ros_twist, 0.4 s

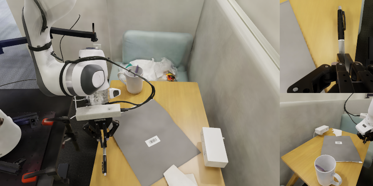R 330 6 69, 3 -46 -89, -100 -6 0, 9. Camera 435 -380 713, 5 70 -71, 100 -8 0

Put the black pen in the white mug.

twist: {linear: {x: 0.076, y: 0.175, z: 0.130}, angular: {x: 0.60, y: 0.03, z: -0.03}}
gripper: {position: 0.000}
